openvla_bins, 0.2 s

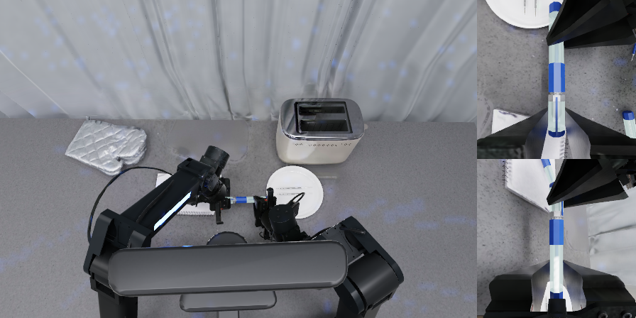R 52 127 878, -40 -41 82, 4 -90 -43, 17. L -33 122 868, 29 38 88, 5 91 -41, 18. Camera 929, -2 -47 -89

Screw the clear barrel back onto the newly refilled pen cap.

129 128 128 126 128 128 0 128 128 128 130 128 129 0
